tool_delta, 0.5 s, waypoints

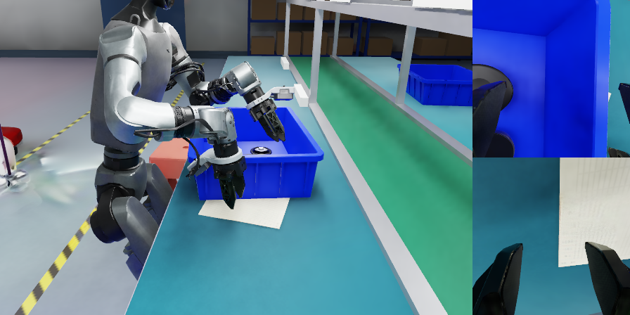R 1 401 755, 19 98 -1, 37 -6 93, 44. L 103 318 910, 51 81 -28, 5 -36 -93, 82. Camera 467, 0 38 93, 100 0 0

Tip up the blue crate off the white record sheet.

R495504501501496493499 L503517502498502501500
